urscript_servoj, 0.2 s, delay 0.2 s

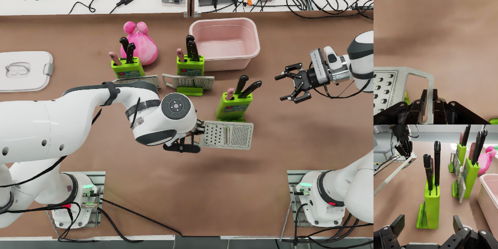R joints 49 -23 -47 -155 53 126 -127, 366 -326 244, -6 83 -56, 100 7 0, 84. L joints 56 -3 -125 -134 4 142 114, 205 29 197, 10 -9 -99, 12 99 -8, 10. Camera -45 29 1035, 32 1 -95, -1 -100 -1
servoj([0.8481, -0.4101, -0.8273, -2.7138, 0.9190, 2.1985, -2.2216]) # right
rq_move(0) # right
servoj([0.9714, -0.0465, -2.1854, -2.3373, 0.0622, 2.4818, 1.9921]) # left
rq_move(225) # left

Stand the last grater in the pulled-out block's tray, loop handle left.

rq_move(1) # right
servoj([0.9261, -0.1161, -2.1958, -2.3270, 0.5960, 2.5963, 1.4935]) # left
rq_move(255) # left
